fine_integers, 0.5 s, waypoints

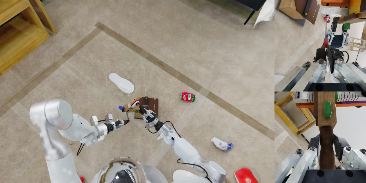R 510 -73 360, 63 72 29, 25 -53 81, 24. L 414 3 371, 41 -71 -57, 24 -52 82, 6. Camera 80 -30 1531, 43 -2 -90, -1 -100 2
51015,-7250,36003,10838,14477,24189,2357,41404,276,37112,21380,5085,3203,596

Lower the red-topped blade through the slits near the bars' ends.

51009,-7190,36027,10835,14477,24183,0,41804,272,37112,21322,5191,3236,0
